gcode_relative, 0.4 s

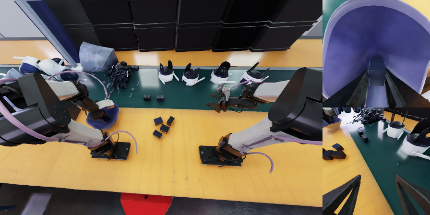R 279 -267 115, 45 73 -51, 85 -52 0, 72. L 184 381 54, 6 -7 -100, -76 -65 0, 30. Camera -93 -5 594, 54 5 -84, 5 -100 -3

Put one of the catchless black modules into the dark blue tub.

T1 G91 G1 X0.0 Y0.0 Z0.0 A0.0 B0.0 C0.0 S72.7
T2 G91 G1 X0.6 Y0.6 Z-0.1 A0.0 B-0.2 C0.2 S43.4
